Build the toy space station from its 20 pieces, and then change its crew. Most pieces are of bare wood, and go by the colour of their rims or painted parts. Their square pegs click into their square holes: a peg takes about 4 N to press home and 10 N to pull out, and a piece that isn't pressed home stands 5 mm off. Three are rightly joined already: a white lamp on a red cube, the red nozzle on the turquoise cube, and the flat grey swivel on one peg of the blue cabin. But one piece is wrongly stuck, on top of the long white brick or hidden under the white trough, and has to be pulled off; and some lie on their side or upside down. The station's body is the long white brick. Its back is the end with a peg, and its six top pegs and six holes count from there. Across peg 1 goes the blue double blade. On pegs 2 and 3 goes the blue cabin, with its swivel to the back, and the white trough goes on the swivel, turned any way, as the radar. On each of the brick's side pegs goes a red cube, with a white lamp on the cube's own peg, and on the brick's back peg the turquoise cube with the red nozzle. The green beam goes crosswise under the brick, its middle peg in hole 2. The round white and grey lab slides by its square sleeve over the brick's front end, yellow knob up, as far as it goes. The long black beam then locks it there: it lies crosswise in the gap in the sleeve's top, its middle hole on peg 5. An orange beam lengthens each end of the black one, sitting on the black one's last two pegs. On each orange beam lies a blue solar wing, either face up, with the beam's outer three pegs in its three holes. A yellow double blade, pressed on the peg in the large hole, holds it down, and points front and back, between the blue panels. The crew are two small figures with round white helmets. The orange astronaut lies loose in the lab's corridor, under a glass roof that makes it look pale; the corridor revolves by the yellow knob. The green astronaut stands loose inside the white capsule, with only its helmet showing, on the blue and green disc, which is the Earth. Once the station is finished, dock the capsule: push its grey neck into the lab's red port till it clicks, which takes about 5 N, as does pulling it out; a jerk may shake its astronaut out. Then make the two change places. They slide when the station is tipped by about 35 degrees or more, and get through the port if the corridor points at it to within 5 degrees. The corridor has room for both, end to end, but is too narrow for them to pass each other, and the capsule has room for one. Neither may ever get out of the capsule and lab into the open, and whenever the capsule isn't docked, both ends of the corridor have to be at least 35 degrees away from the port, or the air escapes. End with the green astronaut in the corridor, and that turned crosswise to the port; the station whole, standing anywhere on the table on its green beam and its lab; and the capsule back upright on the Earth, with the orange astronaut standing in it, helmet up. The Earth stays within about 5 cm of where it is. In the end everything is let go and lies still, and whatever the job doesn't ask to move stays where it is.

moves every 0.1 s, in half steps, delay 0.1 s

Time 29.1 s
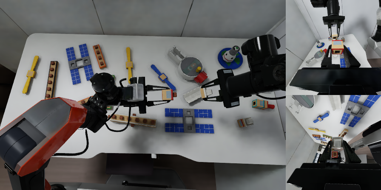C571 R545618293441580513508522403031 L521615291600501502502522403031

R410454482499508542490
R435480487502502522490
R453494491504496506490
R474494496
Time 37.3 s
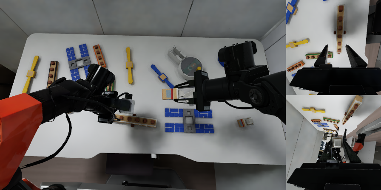C571 R525615291428568515501522402031 L479651285533594498484503401053

L489532489496502522500
L495516492497502512500
L502508496
L502504498
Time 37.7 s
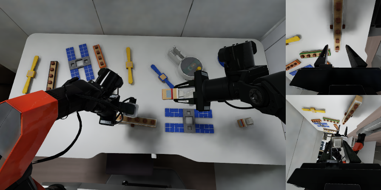C571 R525615291428568515501522402031 L478654284526597497483501401053

hold
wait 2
L504516498
L504530498
L504544496
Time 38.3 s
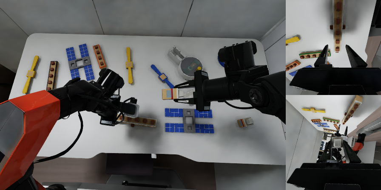C571 R525615291428568515501522402031 L478656284526597497484501401053

L503550492496498502500
L503544492
L504538496
L502528498
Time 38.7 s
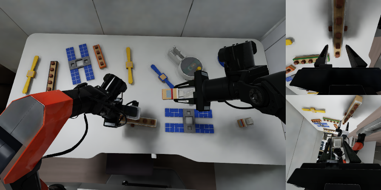C571 R525615291428568515501522402031 L479664283525597496484500401053

L502522498
L502514498
L502510498
L502506500500500500460
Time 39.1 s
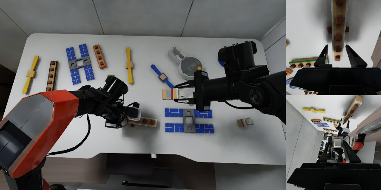C571 R525615291428568515501522402031 L480667283525597495484499401053

L500504500500500500460
L500502500502500498461
L500500500502500498470
L500500502500500500470
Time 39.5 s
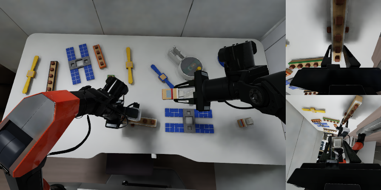C571 R525615291428568515501522402031 L480667282525597496484500401031

L500502502500500500470
hold
hold
hold
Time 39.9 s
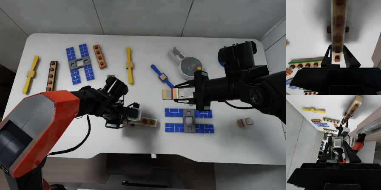C571 R525615291428568515501522402031 L480667283525597496484500401031

hold
L502480502
L504460502
L495430516502498498490
L490410533504496498490
L471408576506492496490
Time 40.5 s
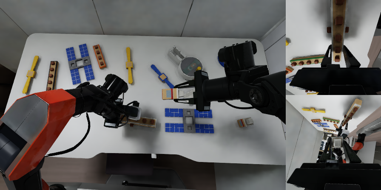C571 R525615291428568515501522402031 L478659284524597494485497401031

L456420607504488496490
L441460625502484498490
L439494625502486500490
L451536592498488502490
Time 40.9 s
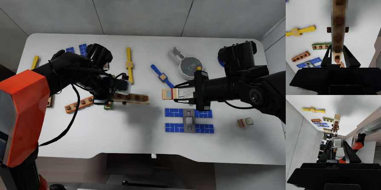C571 R525615291428568515501522402031 L469648306526597500491502400031

L465556567496490500490
L482556527496496500490
L493546509
L498522496
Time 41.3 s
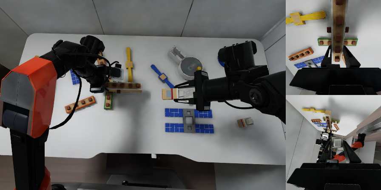C571 R525615291428568515501522402031 L464660314525597498496499400031

hold
L500492500
L500492500
L500492500
L500494500
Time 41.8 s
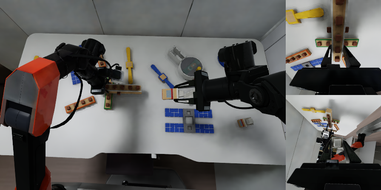C571 R525615291428568515501522402031 L464659314525597499496500400031

L500496500
hold
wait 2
L500502496
L500504494
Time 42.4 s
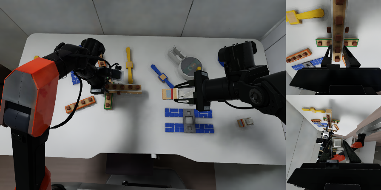C571 R525615291428568515501522402031 L464659314525597499496500400031

L500506494
L500506498
L498506500
L498506500
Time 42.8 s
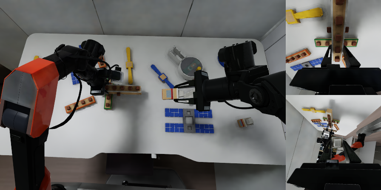C571 R525615291428568515501522402031 L464660313525597499496500400031

L500506498
L504506496
L504508498
L504508502
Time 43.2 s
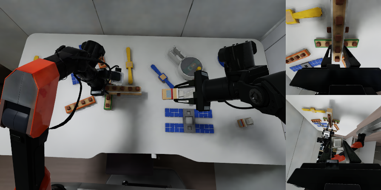C571 R525615291428568515501522402031 L464661313526597499496500400031

L502506502
L502506502
L502506502
L502506500
L500506498
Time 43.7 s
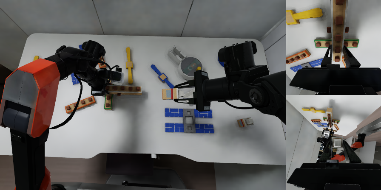C571 R525615291428568515501522402031 L465661313526597499495500400031

L500504500
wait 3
L500506500
L498512500
L498516500
L496514500498500500490
L496514498
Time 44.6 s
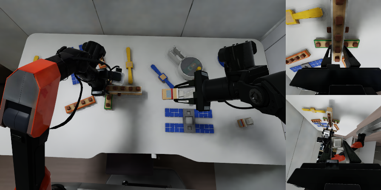C571 R525615291428568515501522402031 L465662313526597499496501400031

L496514498
L496512498
L496512498
L498512498
L498512498
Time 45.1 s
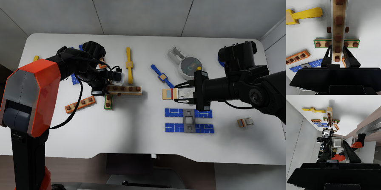C571 R525615291428568515501522402031 L465662313526597499496500400031

L498510498
L498506498
L498504498
L498504498
L498504498
L498504498
L498504498
L498504498
L498504498
hold
L498504498
hold
L500498500
L502492504500500500490
L502472504
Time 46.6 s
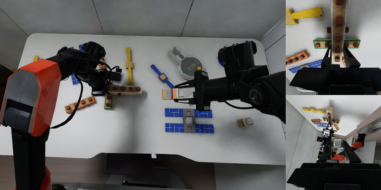C571 R525615291428568515501522402031 L465663313526597498496499400031

L502452504
L527426492512522495490
L555408488521546490490
L592400473529564486490
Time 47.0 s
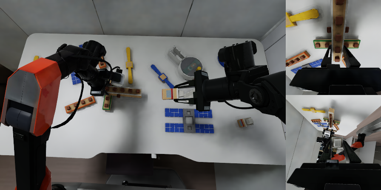C571 R525615291428568515501522402031 L467658310525597495480500402031

L616404464535572483490
R516510497500494496490 L627418453535576483490
R532518496497486492490 L631426448533578484490
R554538494493478484490 L627436449531574484490
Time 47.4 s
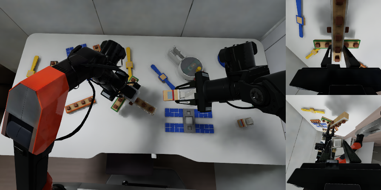C571 R528617290430570511507522403031 L488647302531595498435520427031

R568554491491472481490 L625442449529572482490
R541564485489476481490 L605450456525560484490
R509564481491478483490 L588456464521550486490
R479542481495484490490 L562464473515534491490
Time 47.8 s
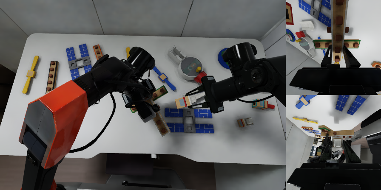C571 R537628287439579495527515405031 L508642294538593497413535466031

R467522486498494498490 L545466483511524491490
R477506492 L525472490508512493490
R492502495 L512474497504504494490
L506474500504500496490
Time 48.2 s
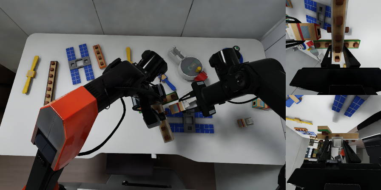C571 R533631285440579492529513405031 L513641292539592496410537476031

L506472500504500496490
L506472500504500494490
L506472500504500494490
L504476500504500496490
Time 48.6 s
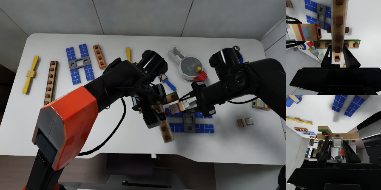C571 R533631285440579492529513405031 L513640291539592496410537476031

L504482500
L502490500
hold
hold
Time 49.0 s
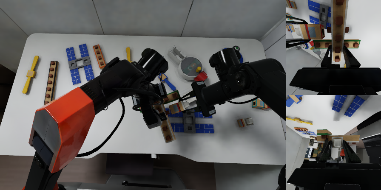C571 R533631285440579492529513405031 L514638291541591497411539477031

hold
R500504496498500498490
R500510494
R500514494498500498490
R500510496
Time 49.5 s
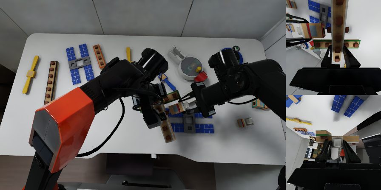C571 R533633285440580492530512405031 L514638291541591497411539477031

hold
hold
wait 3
R496500498
R492500499
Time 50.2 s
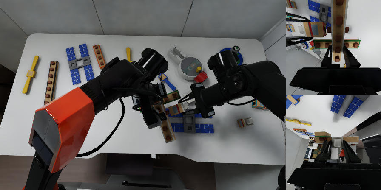C571 R533633284441580492529512405031 L514638291541591497411539477031

R492502499
R494502498
R496502496
R496500496
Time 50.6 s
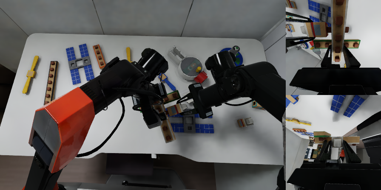C571 R532633284441580492530512405031 L514638291541591497411539477031

R496502498
R496504500
R494504498
R492502499
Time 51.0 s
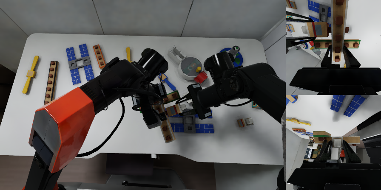C571 R531634284441580492529512405031 L514638291541591497411539477031

R494502498
hold
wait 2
R494502498
R488506497
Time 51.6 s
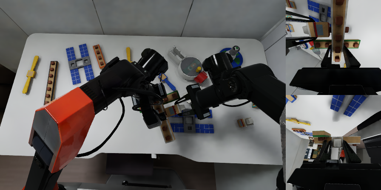C571 R530634284441580492529512405031 L513638291540592497411538476031

R486508495
R488506495 L504500500
R490506495498498502490 L506498500
R490506495496498504490 L506496502
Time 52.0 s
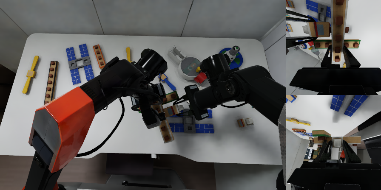C571 R529635283441581493529512405031 L512638291539592497410537476031

R490506497 L506496502
R492506497 L506496502
R494504496 L504496502
R494504496
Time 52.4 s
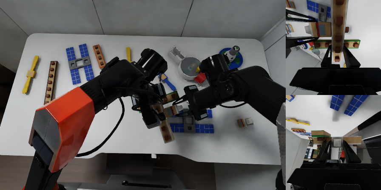C571 R529635283441580492529512405031 L513638291540592497411538477031

R494504496
R494504496
R494502496
R494502496
R496502498
R496502498 L504498500
R496502498 L504498500
R496500498 L504498500
R496500498 L504498500
R496500498 L504498500
R496500498 L504498500
R496500498 L502496502
R496500498 L502496502
R504494504502500500490 L504496502
R511488507504500498490 L504496502
R510490505502500498515 L502496500
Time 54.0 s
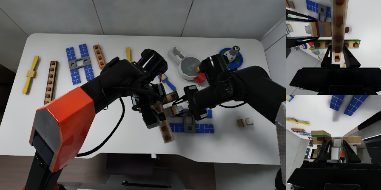C571 R529635283441580492529512405030 L513638291540592497411538476031

R506494506502500498515
R504496504502500500512 L496502498
R506494506 L480514495497498510490
R508494505 L480520497497498508490
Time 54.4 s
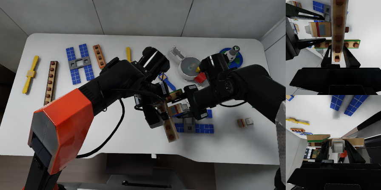C571 R529635283441580491530512405044 L515636292543590499412542478031

R508494505 L488516497496500506490
R506496504 L492508501
R510488503 L496504502
R516480505 L496508500498500502490
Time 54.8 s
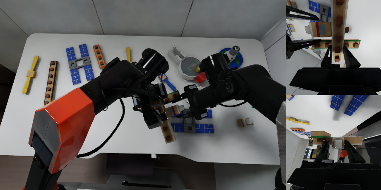C571 R529634283441580491530512406044 L514637291541591498411539477031

R527466506 L500508500494488500490
R533458508 L508506499490478497490
R543458509502504494510 L518504501481460491490
R551464508503506488510 L526502500475448490490
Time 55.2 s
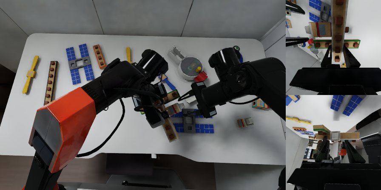C571 R535627284442581491530512405048 L515639291543590497418538458031

R568482503504506474505 L530502500469440488490
R584498498505508464500 L534504500467438484490
R604518492507510453500 L536506497463438485490
R617530485508510447500 L534506496461438485490
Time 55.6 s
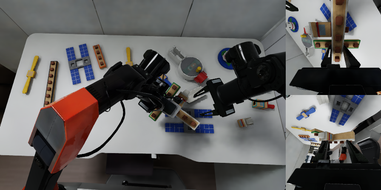C571 R551627284463593497528508404053 L521640292552585498451528417031

R627546479506510441500 L538504497459440485490
R631552476508512439500 L536504497457442485490
R605546478505510452500 L538504499457444485490
R577536480503508464500 L538508499455444485490
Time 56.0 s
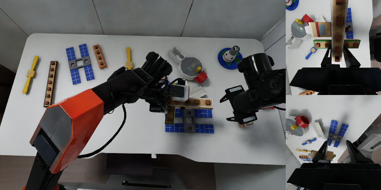C571 R575636281502600504524503403053 L528640293562578498496501400031

R563532485504506470500 L538508497451446486490
R559532486502506470500 L538508497449448486490
R559532486502506470500 L538508499447448486490
R559532486502506472500 L538508499447450486490
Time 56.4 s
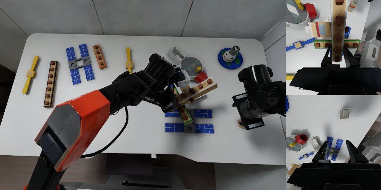C571 R587642279524597506522501402053 L535641293571570498535463414031

R551528486502506476500 L536508497447456486490
R543524487503504480500 L534508498447460486490
R539522489501504480500 L530508498455466489490
R541522489501504480500 L526508498463472493490
